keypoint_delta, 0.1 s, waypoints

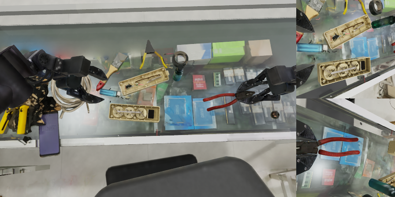R 327 841 205, -56 82 -12, -22 0 98, 27. L -154 815 220, 58 81 -8, -14 0 -99, 65. Camera 867, 0 97 22, 100 0 0

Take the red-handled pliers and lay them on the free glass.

R502506501496500516504500484 L498507499499500495499501504
